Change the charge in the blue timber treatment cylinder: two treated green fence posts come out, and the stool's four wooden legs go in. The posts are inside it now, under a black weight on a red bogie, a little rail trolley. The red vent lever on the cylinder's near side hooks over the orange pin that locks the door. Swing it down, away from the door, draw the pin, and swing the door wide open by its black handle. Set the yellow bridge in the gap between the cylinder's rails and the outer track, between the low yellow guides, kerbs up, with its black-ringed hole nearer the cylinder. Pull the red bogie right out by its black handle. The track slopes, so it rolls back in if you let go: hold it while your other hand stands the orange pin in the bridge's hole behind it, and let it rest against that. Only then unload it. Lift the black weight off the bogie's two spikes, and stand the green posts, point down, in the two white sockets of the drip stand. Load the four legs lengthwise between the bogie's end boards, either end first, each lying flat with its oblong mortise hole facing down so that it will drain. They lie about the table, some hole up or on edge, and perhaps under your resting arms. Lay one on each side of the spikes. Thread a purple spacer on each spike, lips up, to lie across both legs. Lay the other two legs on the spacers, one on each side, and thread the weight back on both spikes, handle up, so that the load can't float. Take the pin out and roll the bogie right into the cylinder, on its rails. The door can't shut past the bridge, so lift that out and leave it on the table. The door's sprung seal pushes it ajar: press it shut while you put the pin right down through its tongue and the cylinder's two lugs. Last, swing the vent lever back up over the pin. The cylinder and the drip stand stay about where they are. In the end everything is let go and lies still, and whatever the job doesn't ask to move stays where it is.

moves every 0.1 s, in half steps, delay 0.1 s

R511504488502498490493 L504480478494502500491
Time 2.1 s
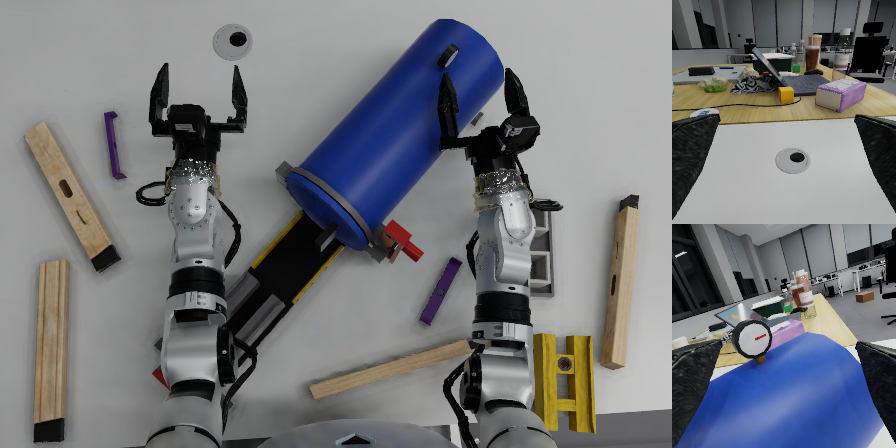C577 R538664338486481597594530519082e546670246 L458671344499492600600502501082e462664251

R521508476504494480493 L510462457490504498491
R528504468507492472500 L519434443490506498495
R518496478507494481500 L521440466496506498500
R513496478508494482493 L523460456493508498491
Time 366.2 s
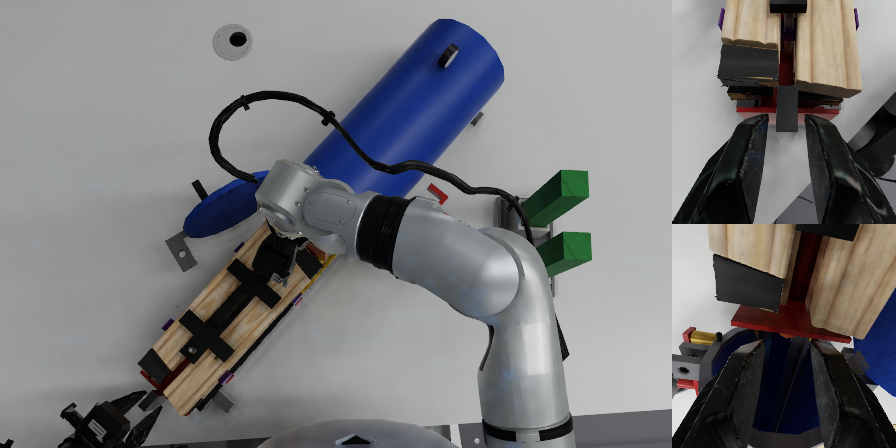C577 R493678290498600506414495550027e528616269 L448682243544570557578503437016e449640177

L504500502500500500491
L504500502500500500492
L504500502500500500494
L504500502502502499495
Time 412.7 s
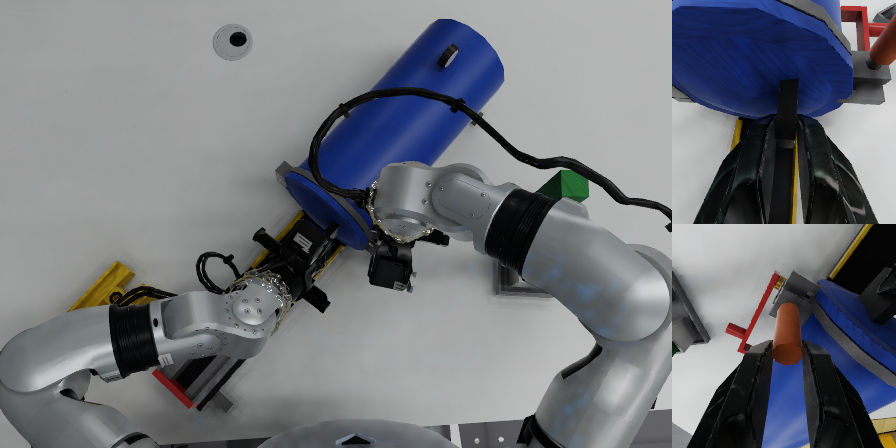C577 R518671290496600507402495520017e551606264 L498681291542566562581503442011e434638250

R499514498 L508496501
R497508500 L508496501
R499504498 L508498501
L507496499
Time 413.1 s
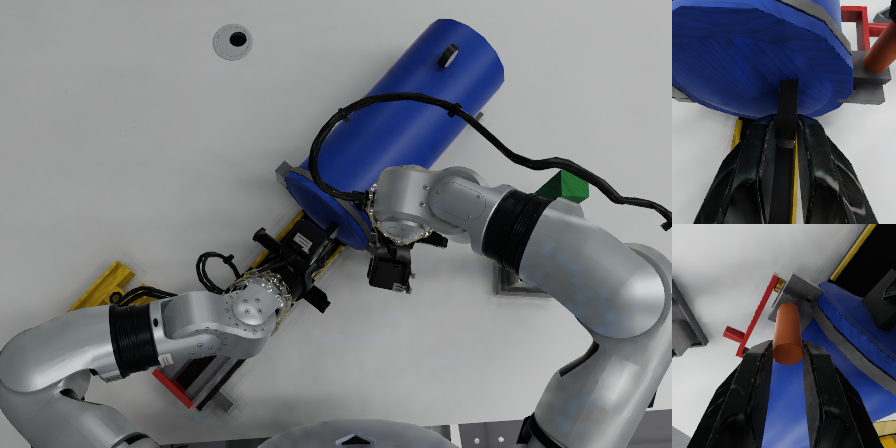C577 R518673290496600507402495519017e550606265 L498681291542566562581503442011e434638250

L507496499
L508496501
L508496501
L508496501
L507496499
R499500498500498500514 L507496499500502497517
R499500498500498500512 L508496501500502497517
R500500500500500500508 L507496499500502497511
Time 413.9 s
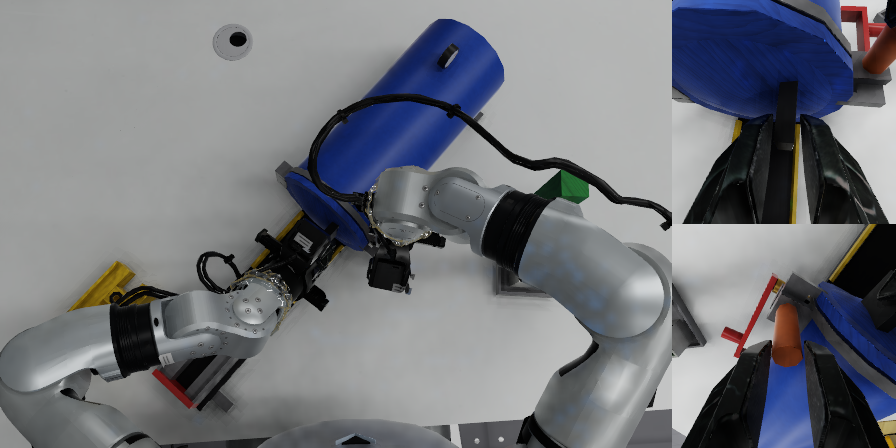C577 R517673290495600506402494518027e550606265 L498681291543566562581503442026e435639251

L506496500
L504496499
L504496499
L506494498
R503462497 L494472484
R503426495 L482448468
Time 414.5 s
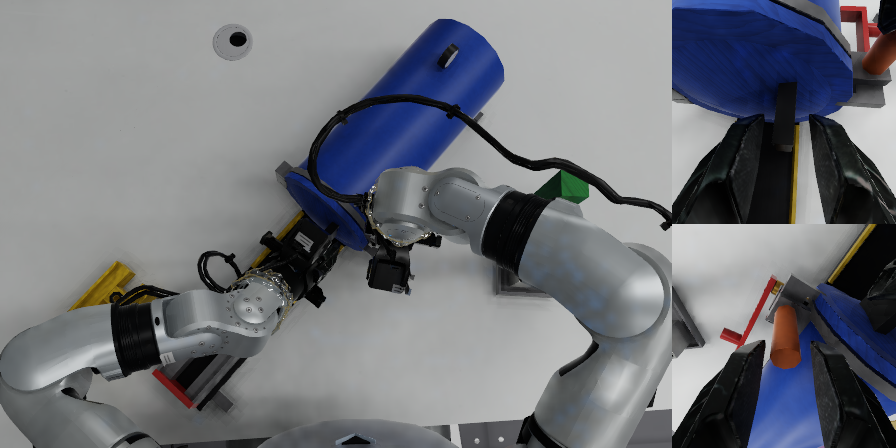C577 R518672290496600507402495518027e551605264 L498680291543565563581503442027e433637249

R503436503504510510500 L476432455
R505468512505518517500 L482432449
R505492512503516513500 L492456464
R503506516505518517500 L504480478
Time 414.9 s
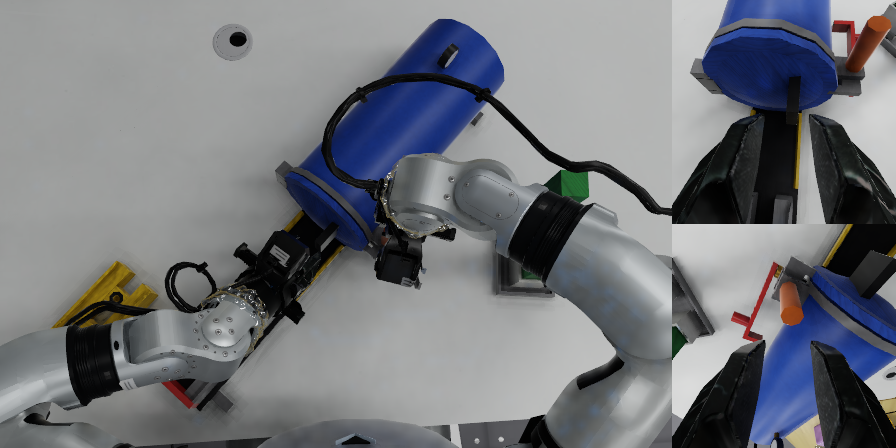C577 R519664291491599510404489525027e555603261 L492669285542565563581504442027e429630245

R509516522507526523500 L506496489
R517520528510532526500 L503498495
R515522529513534526500 L503498497
R514522528513532526500 L503498497
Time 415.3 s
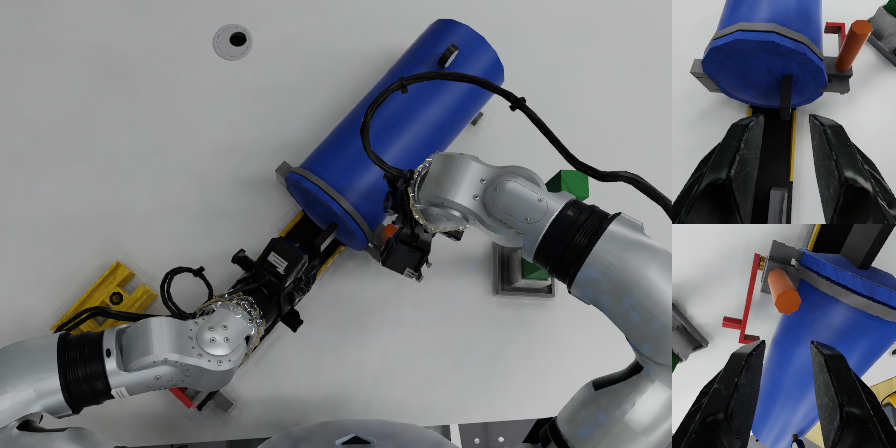C577 R520668294478596517413472540027e560605260 L493669284543565563581503441027e429629244

R515522526513532526500 L503500497
R517520525513532526500 L503500497
R516520524513532526500 L503498497
R514520519513532526500 L503500497
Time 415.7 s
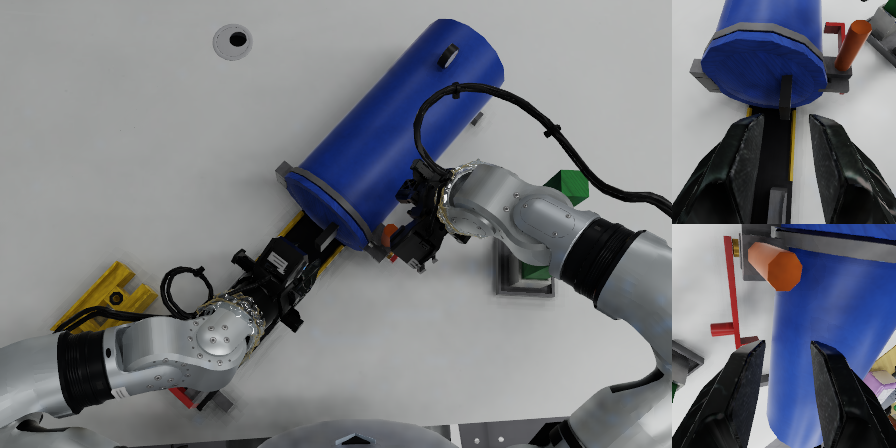C577 R523672298466590529429456554027e566609257 L493669284543565562581503441027e429629244

R515520517513532526500 L503500497
R515520511513534526505 L503498497
R515520508513534526505e529530482 L503500497
R515520502511532528500e528532481
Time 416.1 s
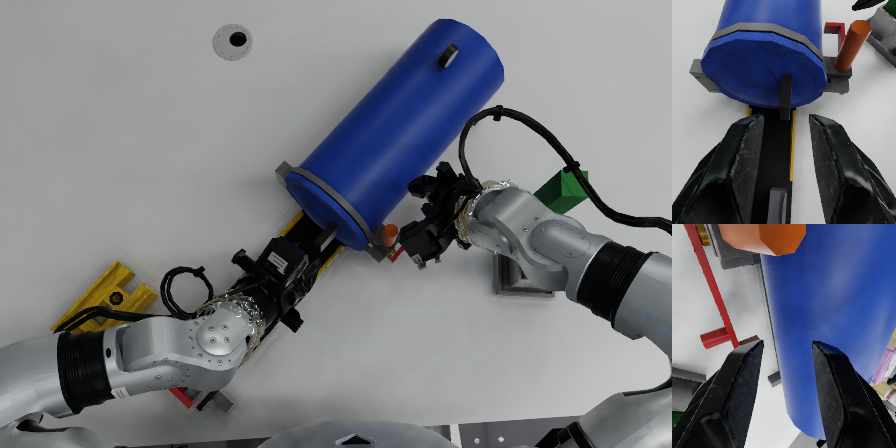C577 R526677300461581543449442564032e570613255 L493669284543565562581503441027e429629244

R513512502514532528500
R510508502517530528500
R512514495514532528500
R513516491512532529500
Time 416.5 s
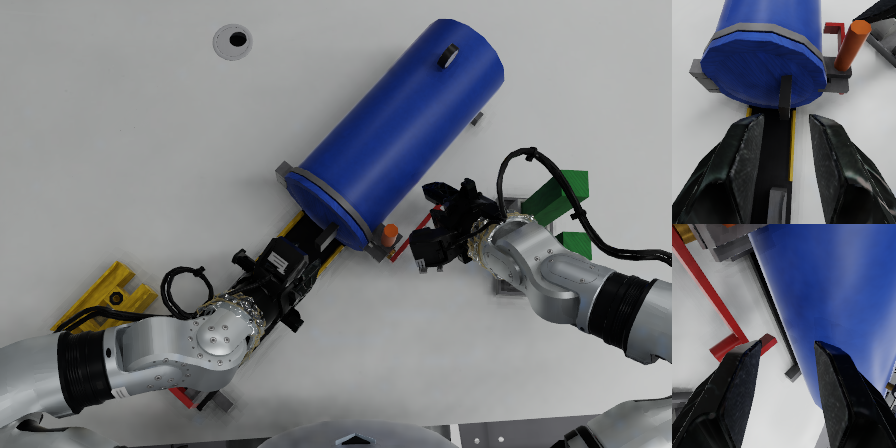C577 R529681300458570557474430567032e575618251 L493669284543565562581503441027e429629244

R515514487512532529500
R515514484514532528500
R515514481514530528500
R516514478512530529500
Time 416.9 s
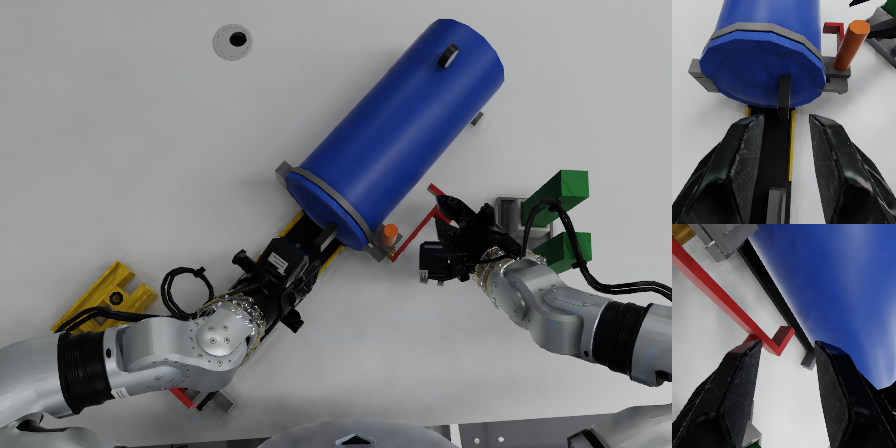C577 R532685297461559571500423564032e577623249 L493669284544565562581502441027e429629244

R517514477512532529500
R513512475511530528500
R510510478510526523500
R504506480507520520500
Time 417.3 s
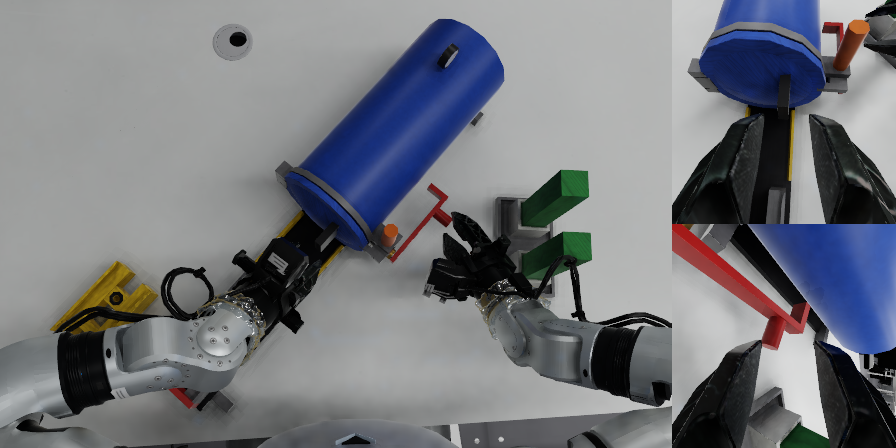C577 R535689294467548582523421556032e579628247 L493669283544565562581502441027e429629244

R500504484505510514500
R499504487502508511500
R500506484502508511500
R504510483502510511500
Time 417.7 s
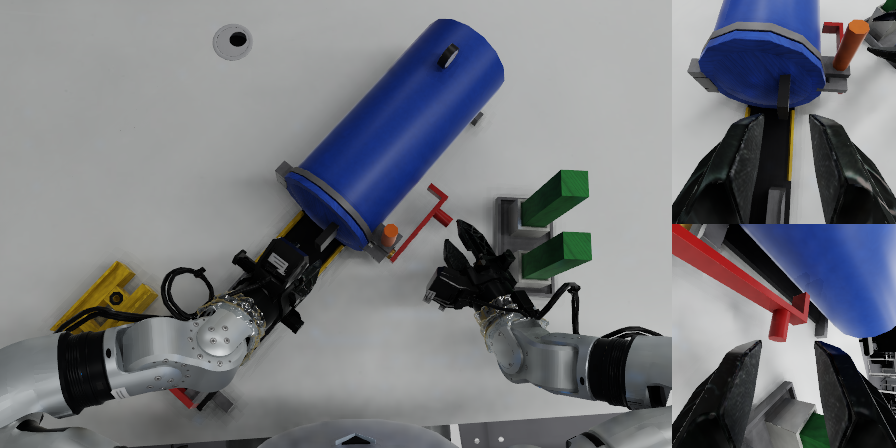C577 R535689292470543585533421551032e579631246 L493669283544565562581502441027e429629244

R505510482502512511500
R505510482502512511500
R502508485501508510500
R499504490500504506500
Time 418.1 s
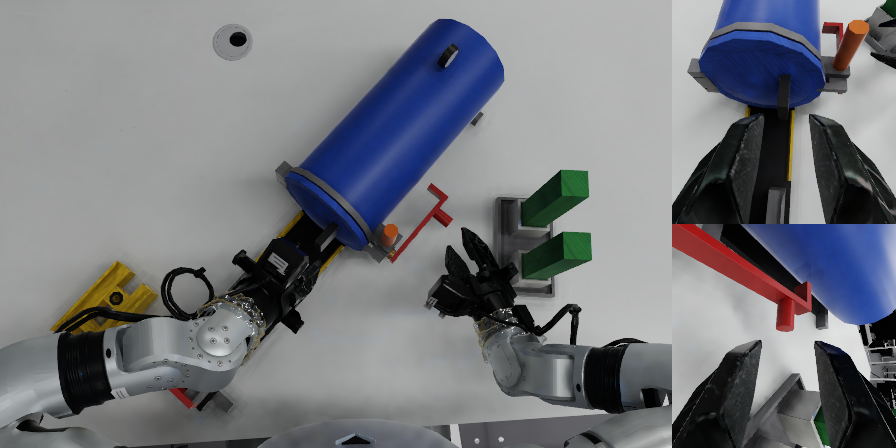C577 R537690291474539588541422546032e579633246 L493669283544565562581502441027e429629244

R498502491
R496504490
R496504490
R496506490
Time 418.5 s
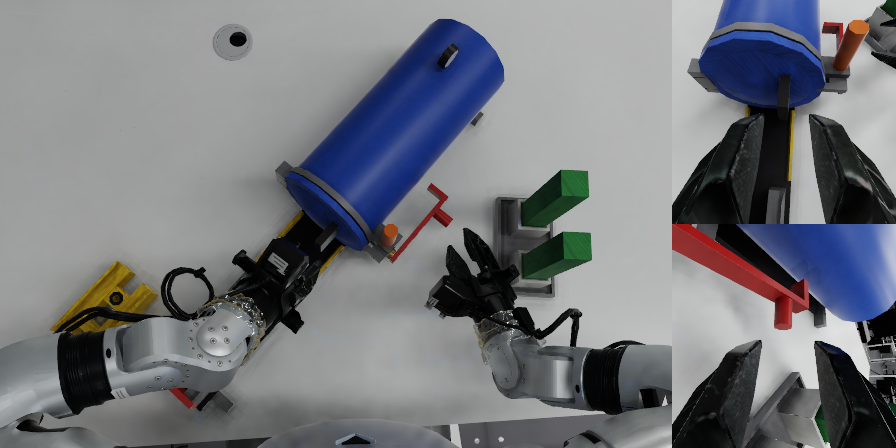C577 R536690291474538589542422546032e579633246 L493669283544565562581502441027e429629244

R496506490
R496506490
R496504490
R496506490
R496504490
R498504491
R498504491
R498504491
R498504491
R499504496
R499502496
R499502496
R499502496
R499502496
R499502496
R499502496
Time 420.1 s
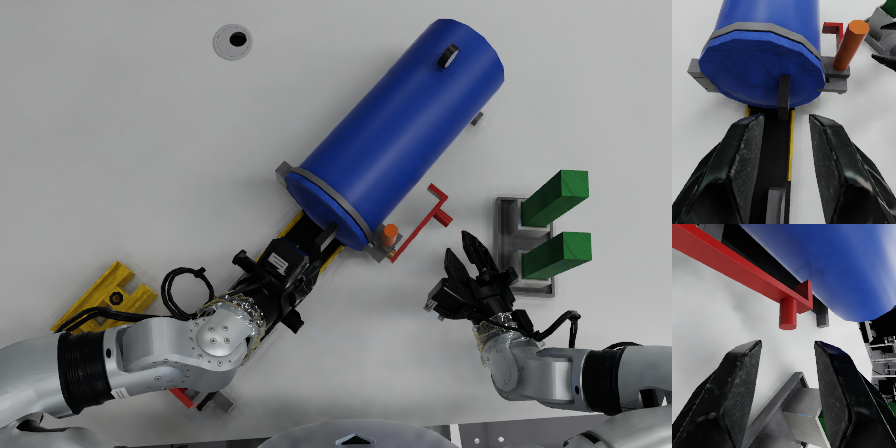C577 R536690290474538589542422546032e579634246 L493669283544565562581502441027e429629244

hold
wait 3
R496506517
R494512532
R493512541
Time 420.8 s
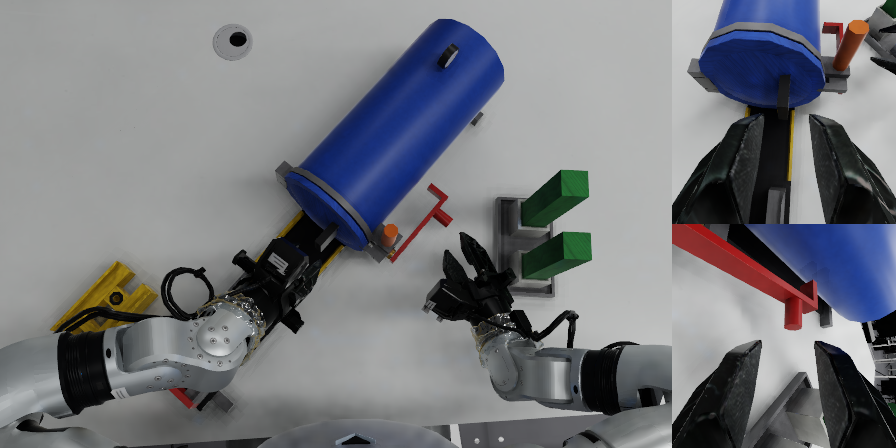C577 R535692291473540588542423548032e579634246 L493669283544565562581502441027e429629244

R495504534
R495502528
R496502525
R494502524
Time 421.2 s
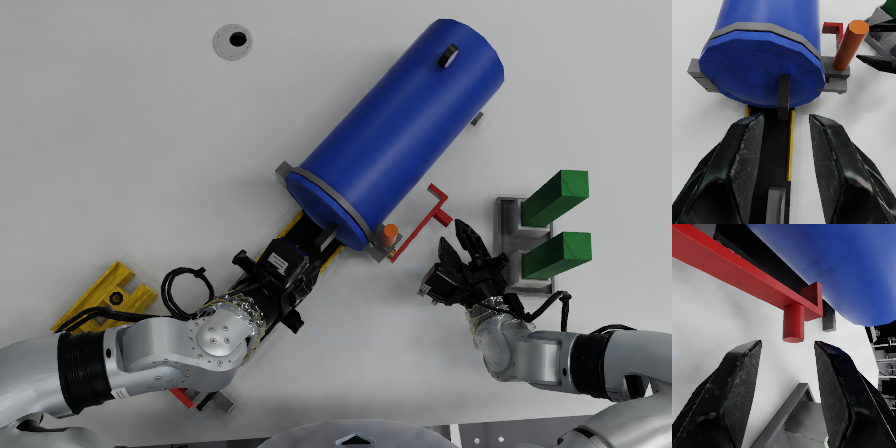C577 R535694295474540588542423548032e577636249 L493669283544565562581502441027e429629244

R494500524
R494500524
R494498524
R494498521
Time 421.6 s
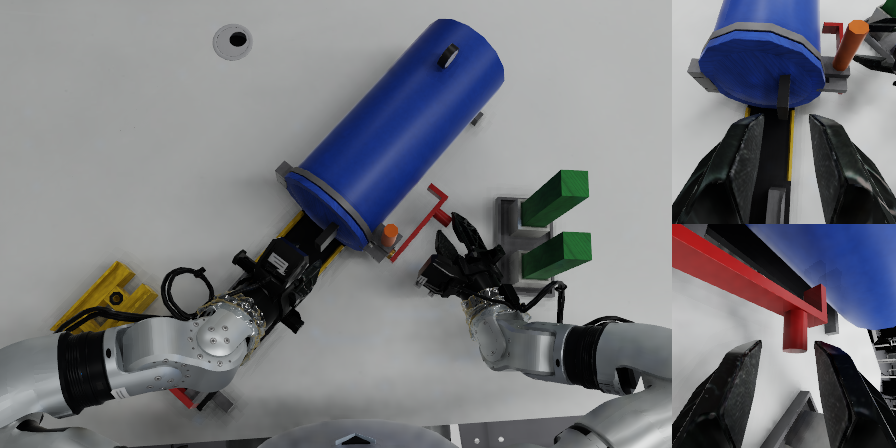C577 R534696298474540588542423548032e576637250 L493669283544565562581502441027e429629244

R495494515
R496492511
R498492510504500502494
R498492510504500502494
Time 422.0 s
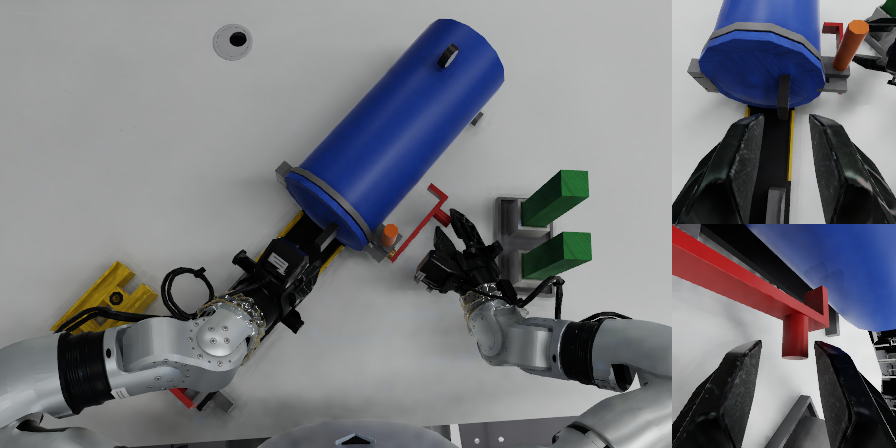C577 R534696299474540588542423548030e576638251 L493669283544565562581502441027e429629244

R498492510504500502487
R497492508501500502487
R495494507501500502488
R494496505501498502490
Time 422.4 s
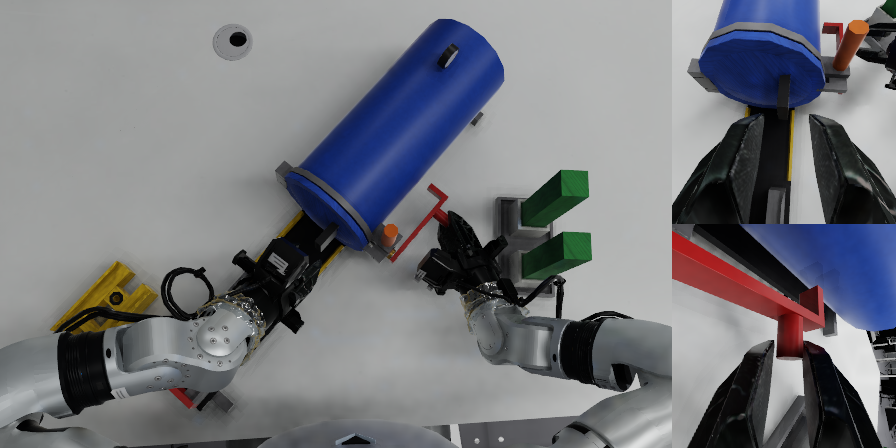C577 R534695299474539588542422547014e576638251 L493669283544565562581502441027e429629244

R494496505501498502492
R494496505501498502495
R495496504501498502495
R495496504501498502504
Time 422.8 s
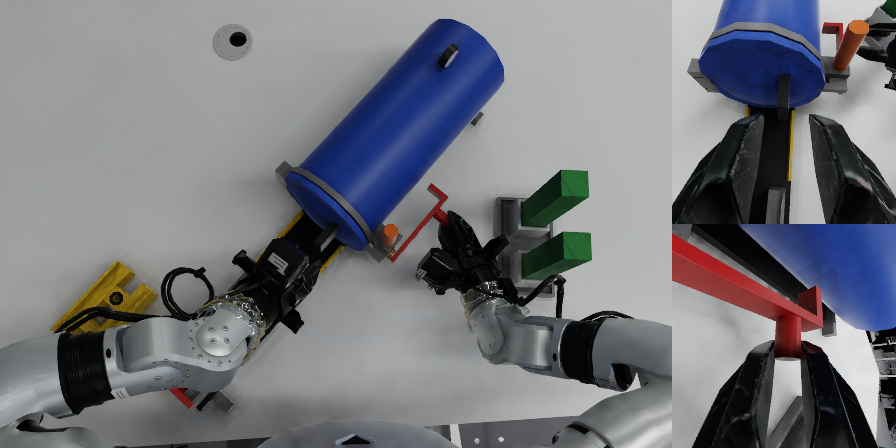C577 R534695299474539588542422547014e576638251 L493669283544565562581502441027e429629244

R495496504
R495496504
R495496504
R495496504
R495496504
R495498504
R495496504
R493474501513494494500
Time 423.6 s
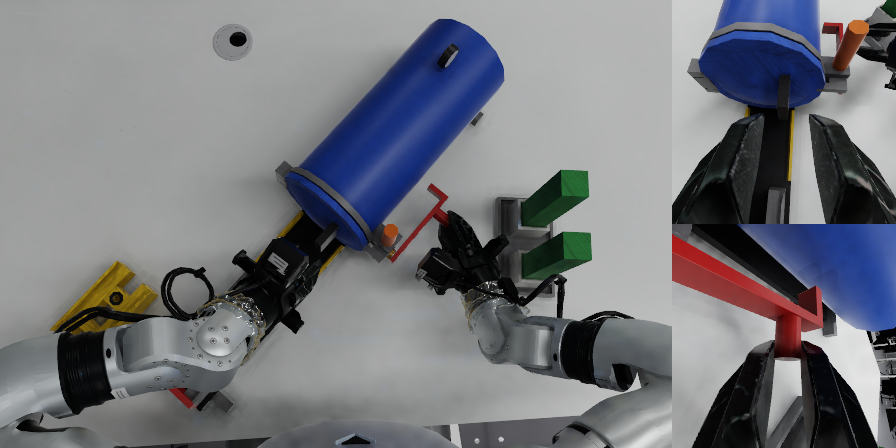C577 R534695299474539588543423547014e576637251 L493669283544565562581502441027e429629244

R489452496525488489500
R485442492536484484500
R481444487539482484500
R478448484539480484500
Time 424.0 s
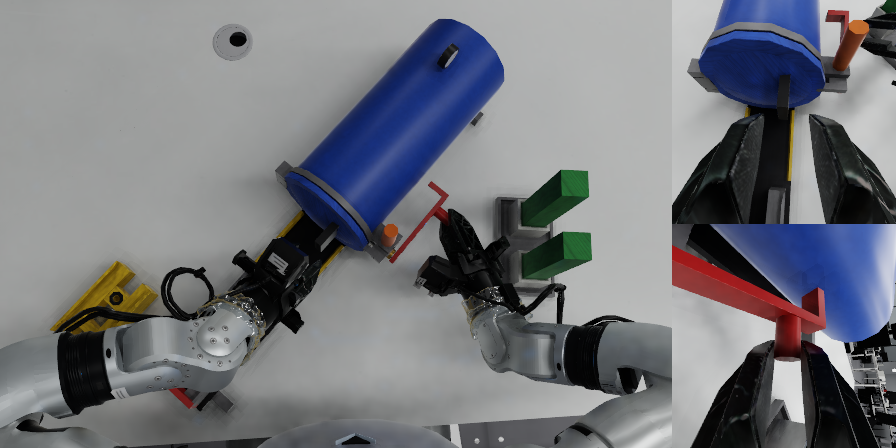C577 R533689299471527592532412536015e576636250 L493669283544565562581502441027e429629244

R476450481538478483500
R472454477538478483500
R469456474537478481500
R466460471537478481500
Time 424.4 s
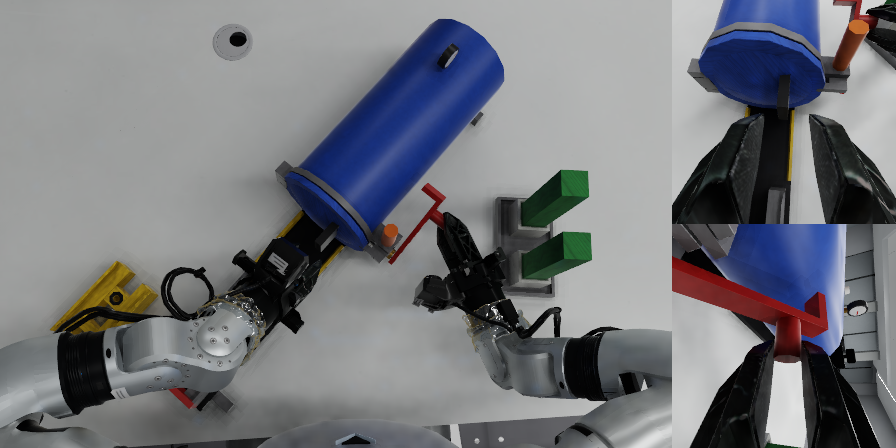C577 R531682296462512592517403519015e576637250 L493669283544565562581502441027e429629244

R462464466535476480500
R461470465534476478500
R462476466529478482500
R469482471521482487500
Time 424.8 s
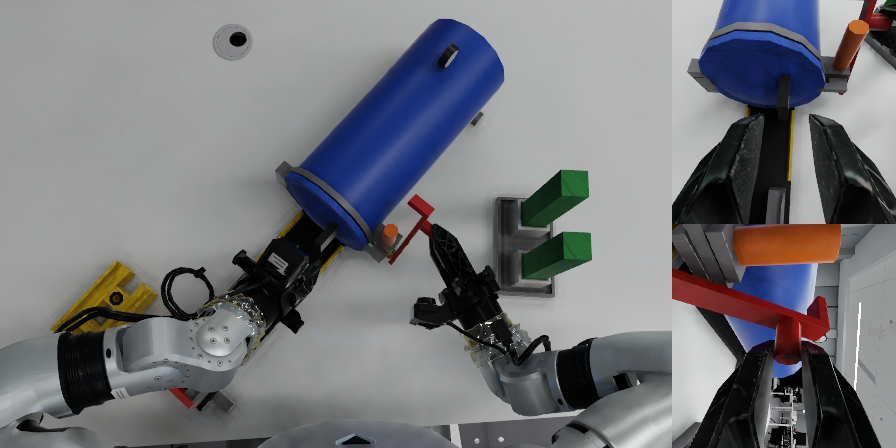C577 R527677292453500588501400501015e575638251 L493669283544565562581502441027e429629244

R472488474515486492500
R473492476512488495500
R475492477509490498500e499518496
R476494479506490498500e500516494
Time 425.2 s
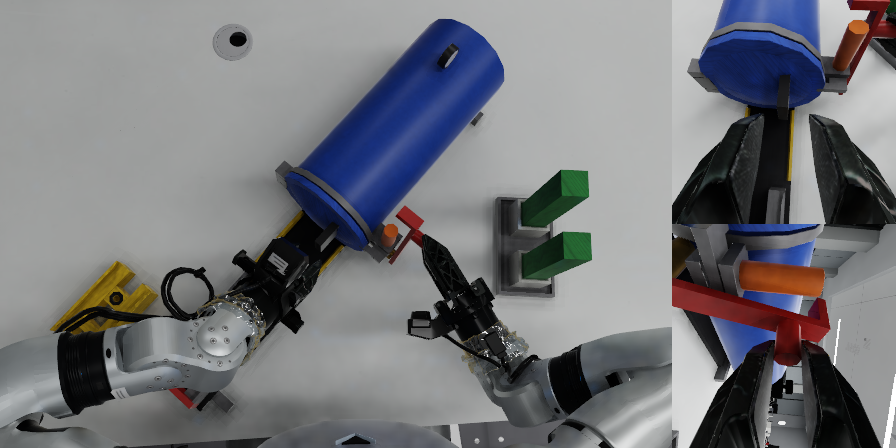C577 R524676289448496585494400492015e574640252 L493669283544565562581502441027e429629244

R476494481506490498500
R477496483506490498500
R478496482506492498500
R482498486503494500500
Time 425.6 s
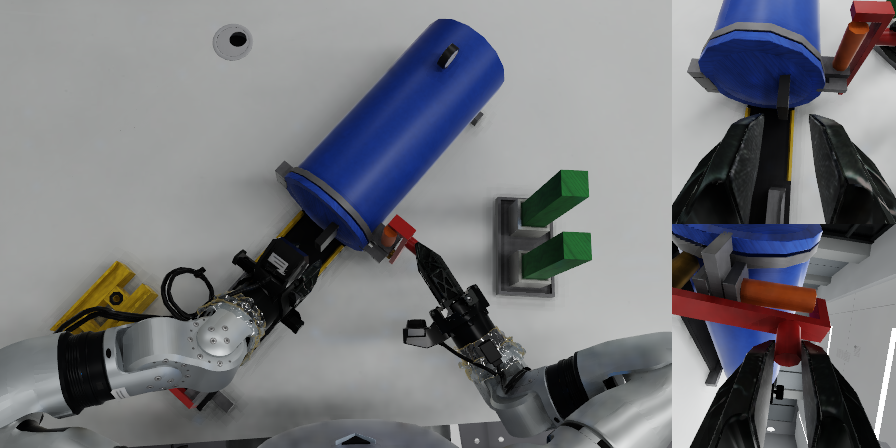C577 R523675287445495584491401487015e574642251 L493669283544565562581502441027e429629244

R485498489500494503500
R486498491498494504500
R486498491497494505500
R488498492497494505500
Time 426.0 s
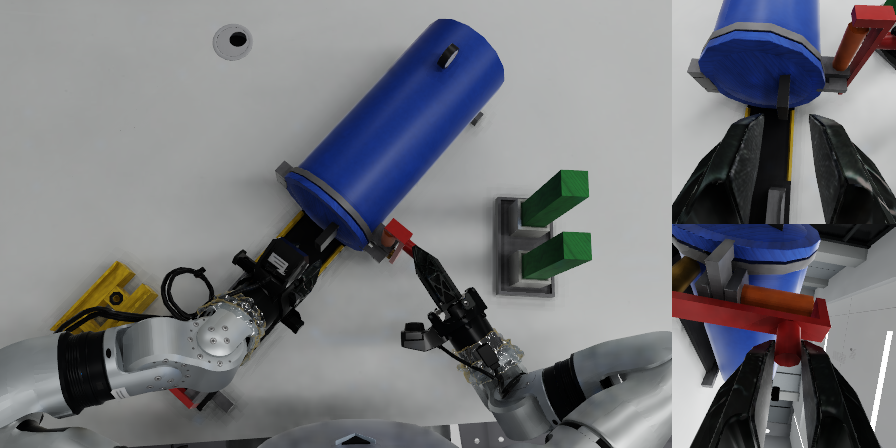C577 R522675286445494583490401486015e574643251 L493669283544565562581502441027e429629244

R488498492497496505500
R489498494498496504500
R489498494
R489498494498496504519
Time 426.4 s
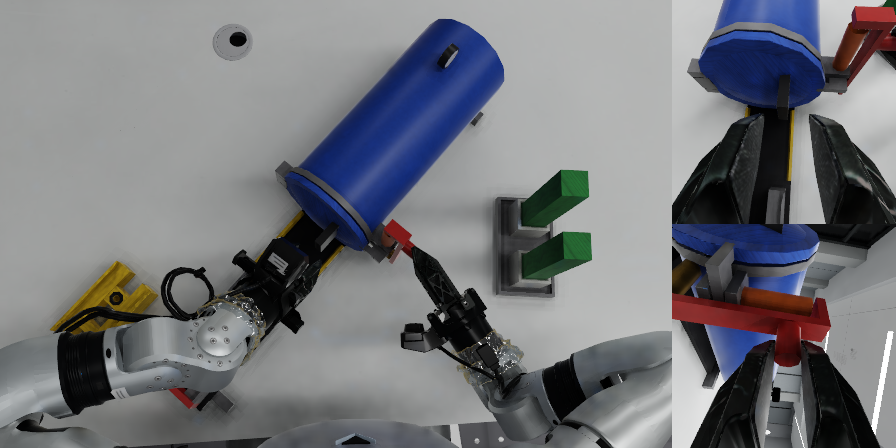C577 R522675286444494583491401487015e574643251 L493669283544565562581502441027e429629244

R489498494498496504519
R493498495500498503512
R495498497
R496498498
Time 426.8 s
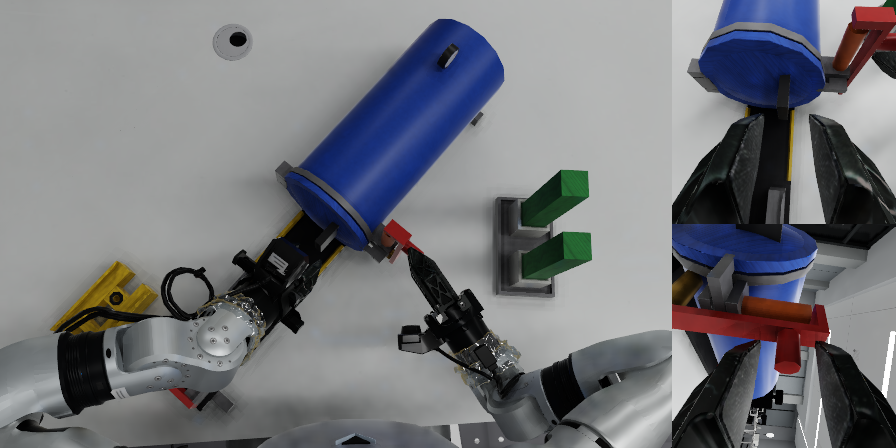C577 R520675286443494582493401488033e574643251 L493669283544565562581502441027e429629244

R497498497
R497498497
R507498483
R514498474
R518498469
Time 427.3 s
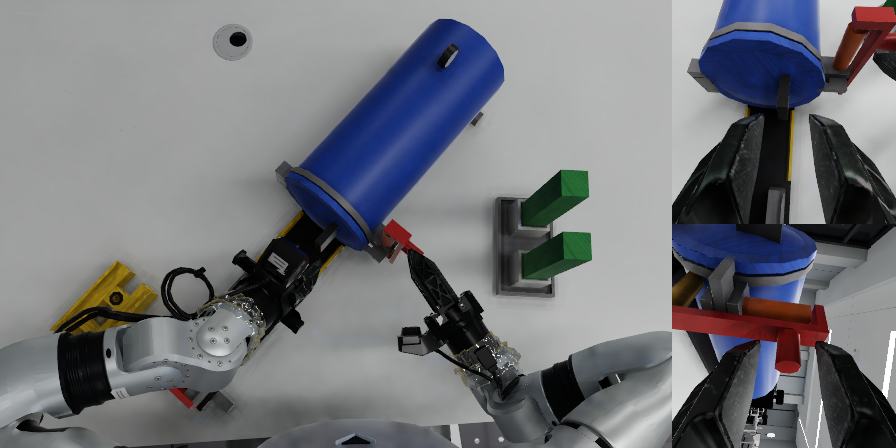C577 R522676284444494582493401488033e574643250 L493669283544565562581502441027e429629244

R513498472
R510498475
R508498479
R510500481e514500477
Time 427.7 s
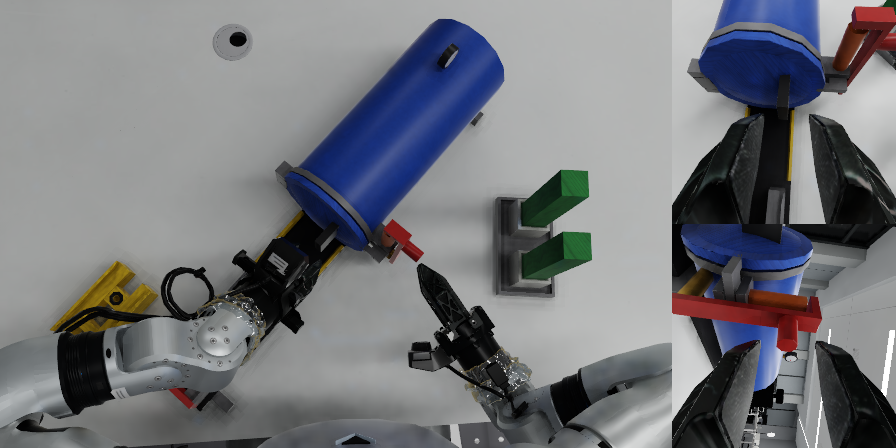C577 R524676280443494582493401488033e576643248 L493669283544565562581502441027e429629244

R510500481e514500474
R507496483
R504494489
R503498492
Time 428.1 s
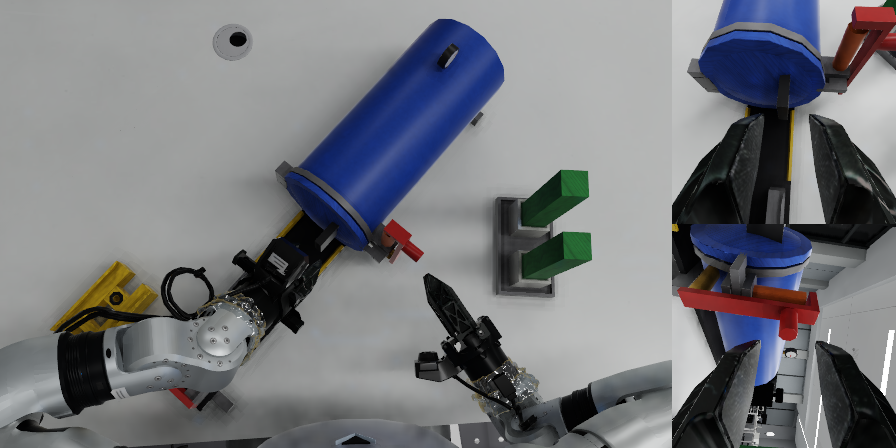C577 R526675278443494582493401488033e578643245 L493669283544565562581502441027e429629244

R501500492
R499500493
R500500494
R500500494
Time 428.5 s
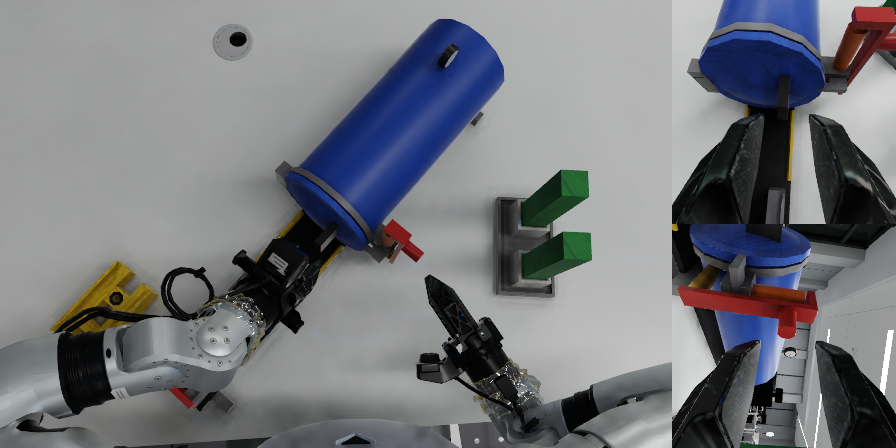C577 R526675278443494582493401488033e578643245 L493669283544565562581502441027e429629244

R500500494
R500500494
R500500494
R500500494
R500500494
R500500494
R500500494
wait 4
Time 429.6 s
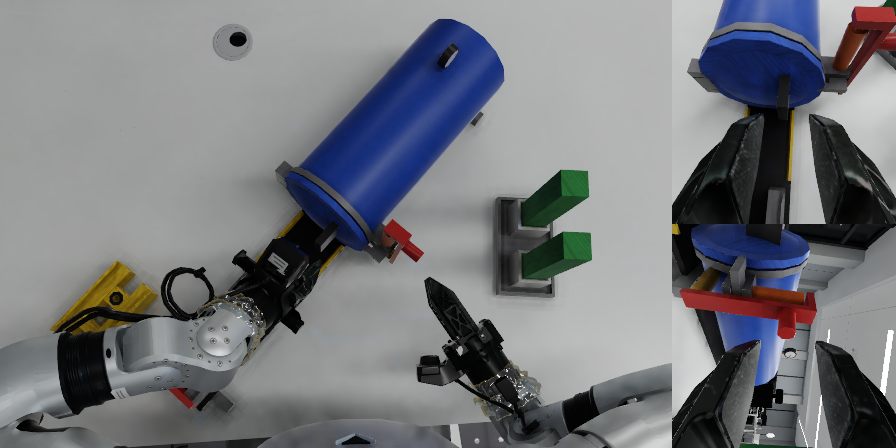C577 R526675277443494582494401488033e578643244 L493669283544565562581502441027e429629244

hold
hold
hold
hold
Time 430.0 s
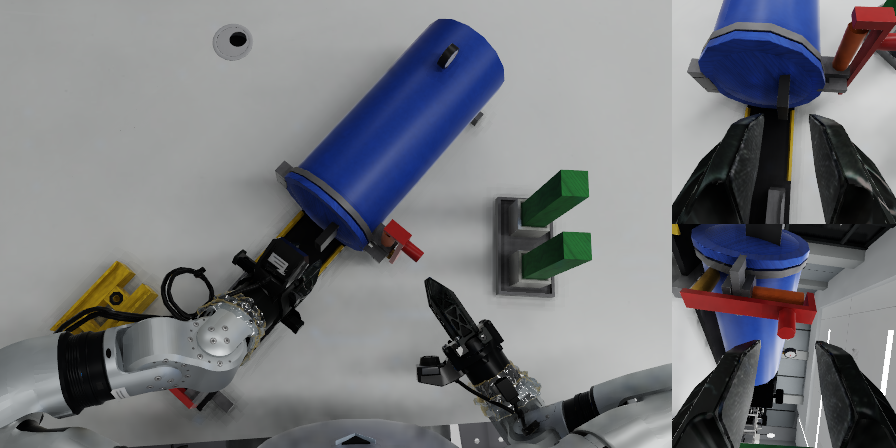C577 R526675277443494582494401488033e578643244 L493669283544565562581502441027e429629244

hold
hold
hold
hold
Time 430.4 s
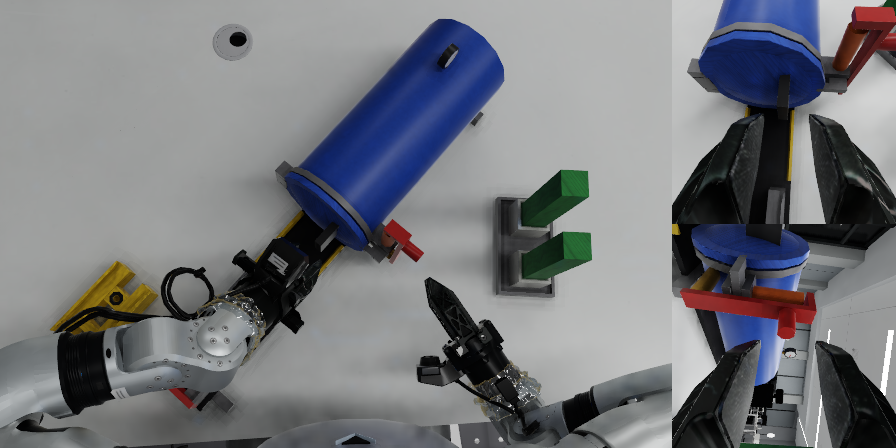C577 R526675277443494582493401488033e578643244 L493669283544565562581502441027e429629244

hold
hold
hold
hold
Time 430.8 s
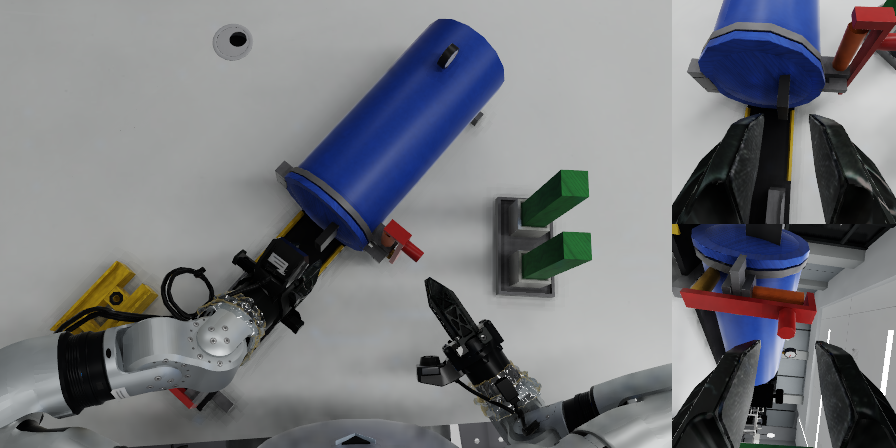C577 R526675277443494582493401488033e578643244 L493669283544565562581502441027e429629244

done
